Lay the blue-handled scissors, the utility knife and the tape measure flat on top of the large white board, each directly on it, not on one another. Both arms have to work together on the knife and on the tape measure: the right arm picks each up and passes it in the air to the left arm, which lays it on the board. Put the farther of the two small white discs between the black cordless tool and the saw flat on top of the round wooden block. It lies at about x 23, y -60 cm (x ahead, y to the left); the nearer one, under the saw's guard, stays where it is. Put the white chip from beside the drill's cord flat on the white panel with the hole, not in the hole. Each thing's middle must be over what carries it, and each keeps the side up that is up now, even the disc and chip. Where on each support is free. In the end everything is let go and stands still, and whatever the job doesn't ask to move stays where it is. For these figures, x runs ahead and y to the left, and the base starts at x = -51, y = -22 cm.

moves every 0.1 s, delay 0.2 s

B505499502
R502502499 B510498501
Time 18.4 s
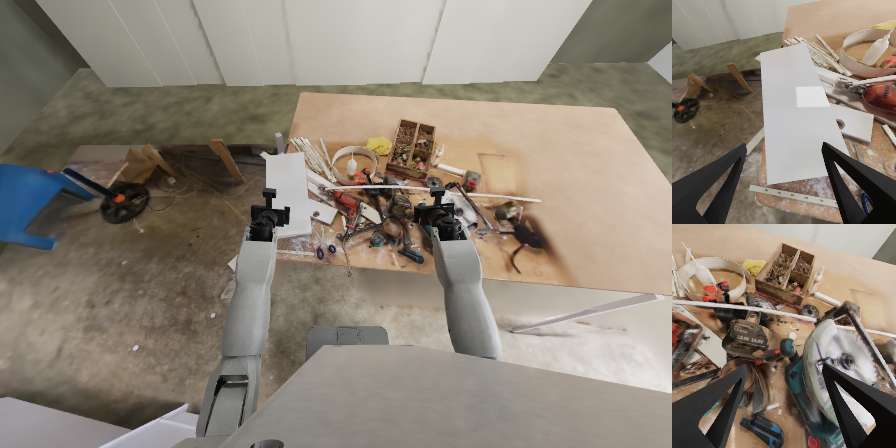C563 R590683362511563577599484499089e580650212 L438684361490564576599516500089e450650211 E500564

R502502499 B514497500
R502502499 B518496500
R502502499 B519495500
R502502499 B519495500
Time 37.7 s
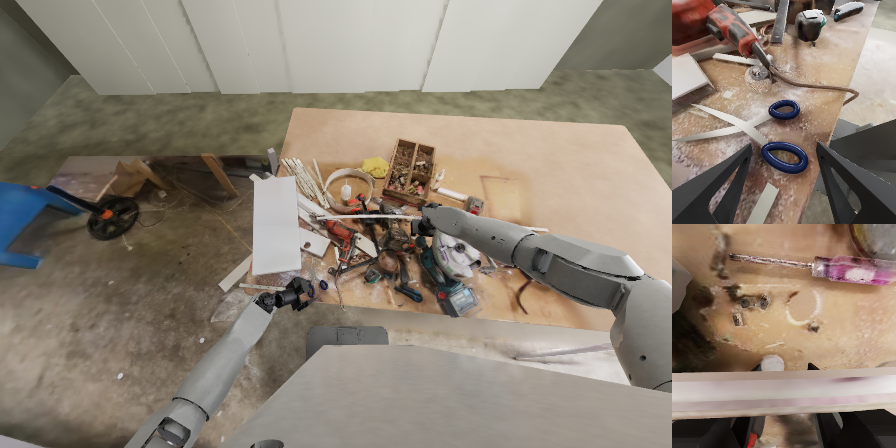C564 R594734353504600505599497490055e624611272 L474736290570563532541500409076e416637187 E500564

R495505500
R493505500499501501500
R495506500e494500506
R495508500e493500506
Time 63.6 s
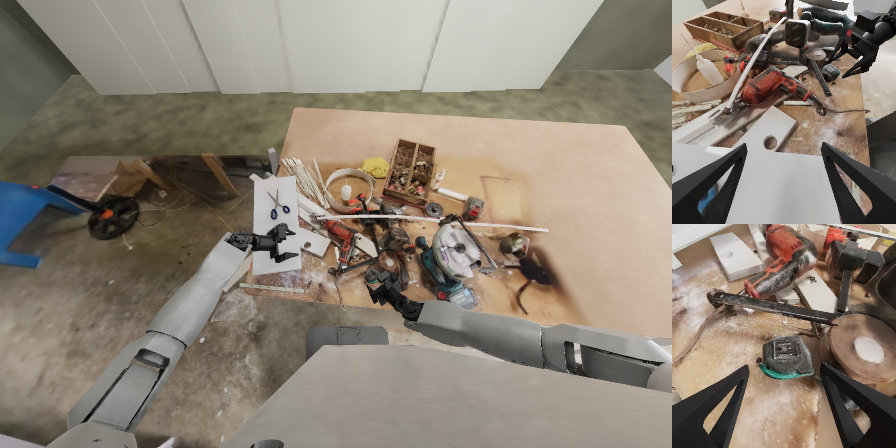C564 R538730300456561566583499556084e636624231 L462701328580559514516503401088e401631220 E500564

R498504502 L553484489500524502500
R498504502 L548485491501521501500
R499504501 L536488495501516501500
R499504502 L527491496501512501500
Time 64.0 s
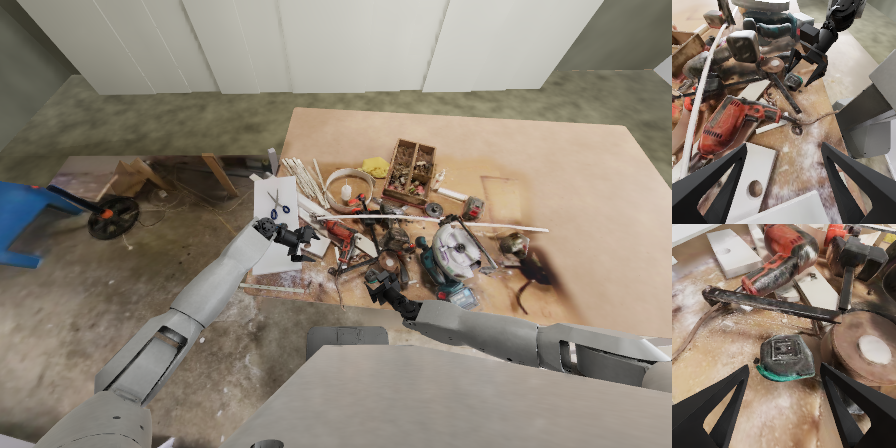C564 R538732301456561566583499556084e635625232 L483697320576563484479500402088e405632230 E500564

R500504502 L516493499501507501500
R500503502 L508496499500504500500
L502498500
hold
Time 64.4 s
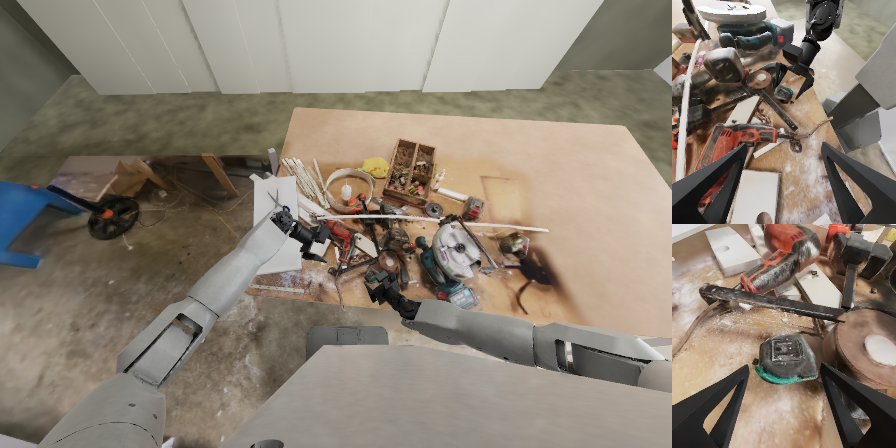C564 R538733301456561566583499556084e634625232 L493694318572564473465500406088e410633236 E500564

hold
hold
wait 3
R499500500500500500462
R498501499500500500462
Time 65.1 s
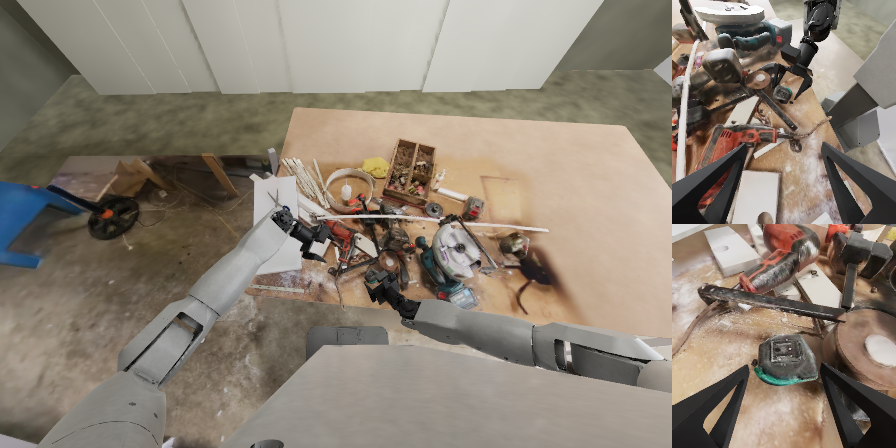C564 R538733301456561566583499556084e634626232 L493694318572564473464500407088e410633237 E500564

R498500499500500500475
R498500499500500500483
R498489499500500500483
R498477499500500500483
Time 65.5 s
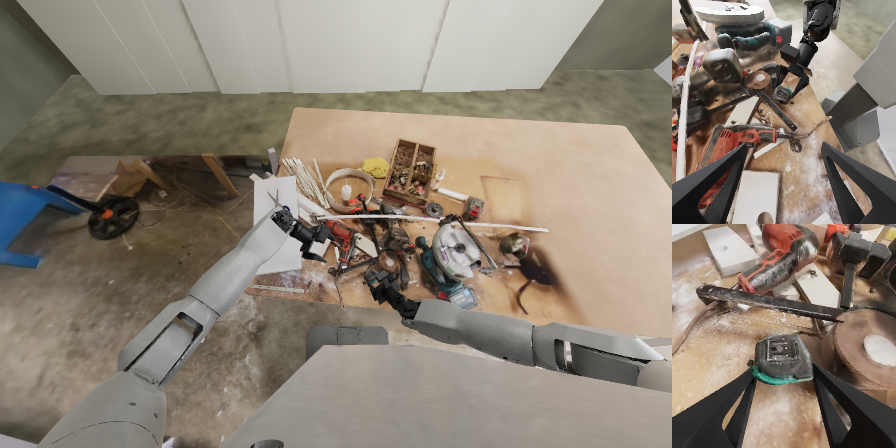C564 R538733302457561566583499556064e634625232 L493694318572564473464500407088e410633237 E500564

R498463500500495501490
R502456502501490500490
R503456508502487499490
R500458511502487500490
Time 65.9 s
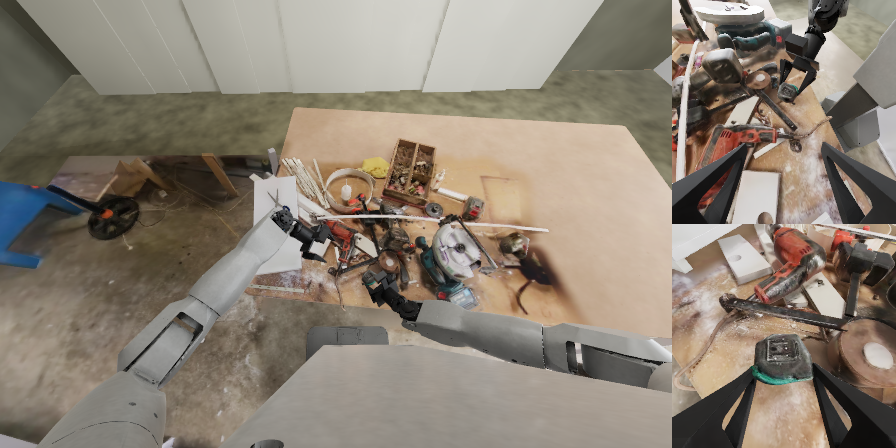C564 R535723298451563561579501562064e639621233 L493694318572564473464500407088e410633237 E500564

R482466514501485500490
R467471517502483500490
R453476521502480501490
R447480523502477502490
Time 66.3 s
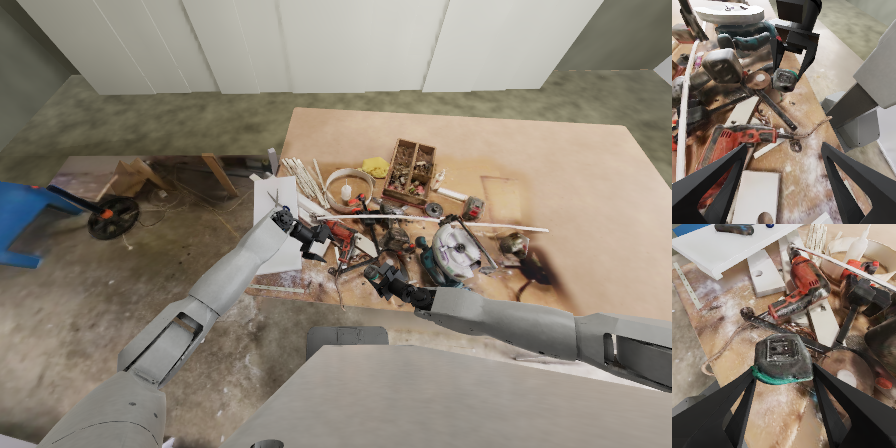C564 R534712302443564552567500574064e644614238 L493694318572564472464500407088e410633237 E500564

R454486524502481501490
R461489524502486501490
R474494515502491501490
R482496509501494500490
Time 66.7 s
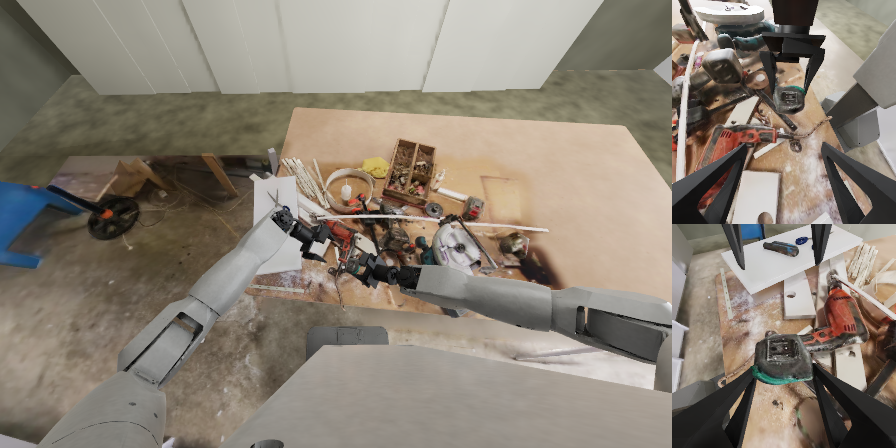C564 R514706310429562532542500591064e637615250 L493694318572564473464500407088e410633237 E500564

R491498503
R497500500
hold
hold
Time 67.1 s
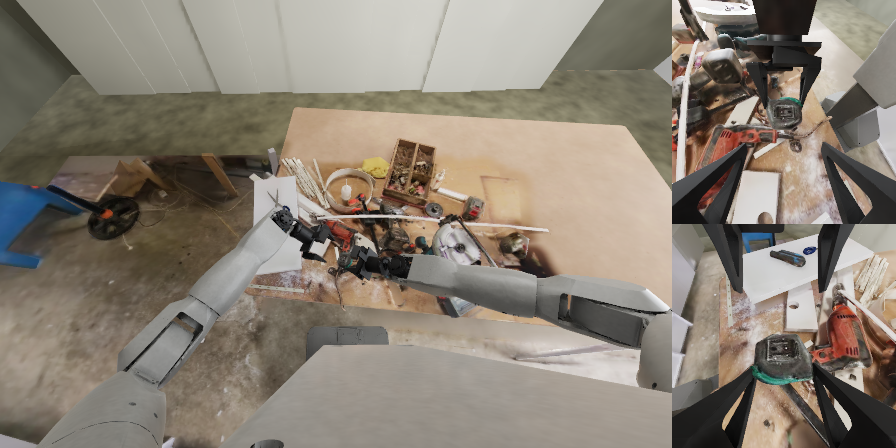C564 R510705312427562529537500593064e634616255 L493694318572564473464500407088e410633237 E500564

hold
R499498500
hold
hold
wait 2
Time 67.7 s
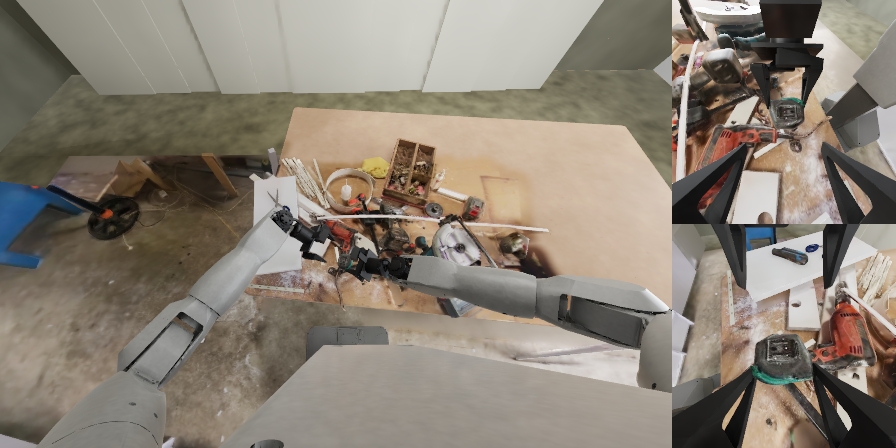C564 R510706311427563528536500593064e634616255 L493694318572564473464500407088e410633237 E500564

hold
L506506496500498500500
L511512493500496500500
L518518490500494500500
L521523484499493501500
L523522484499495500500
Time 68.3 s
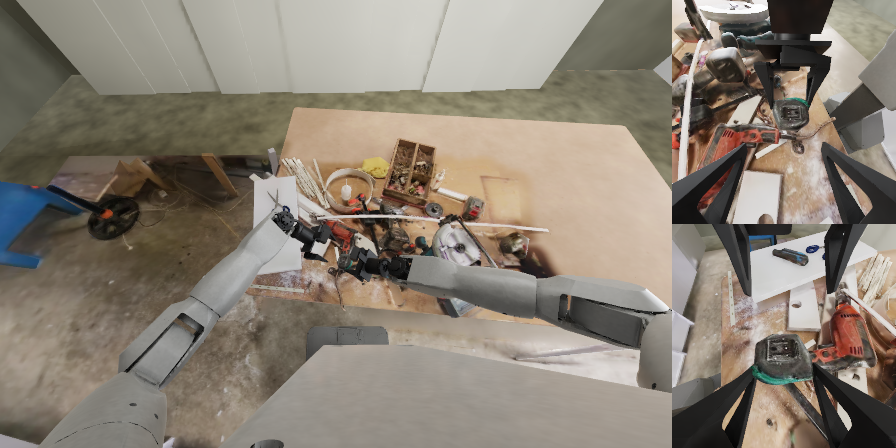C564 R509706311427562528536500593064e634616255 L495696319573564476468501405088e411634236 E500564

L522520486
L517515492
L513512495
L507506498
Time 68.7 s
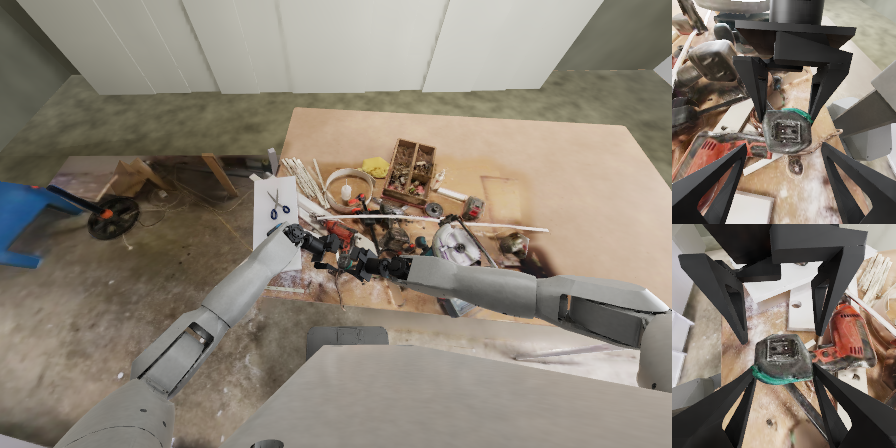C564 R509706311427562528536500593064e634616255 L503704313574564479472500404088e415637232 E500564

L502503500
hold
hold
hold
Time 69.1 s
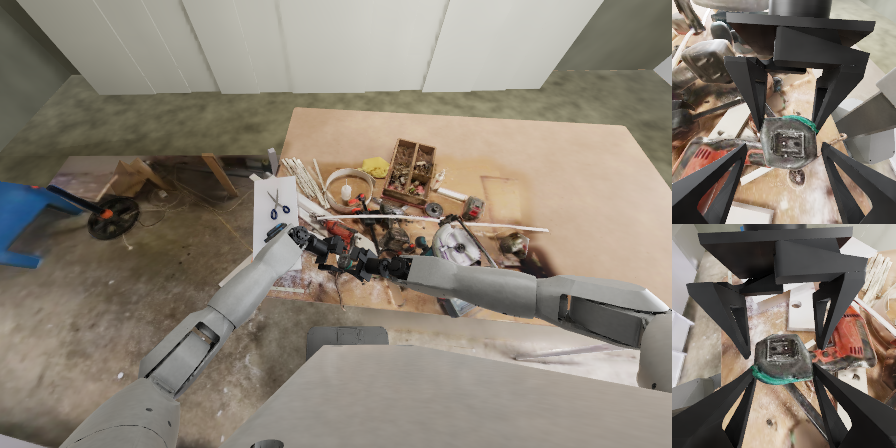C564 R509706311427562528536500593064e634616255 L506705313574564479473500404088e418638232 E500564

hold
L500500500500499500460
L500500500500499500460
L500500499500500501465
L500500500500500500479
L499500501500499500480
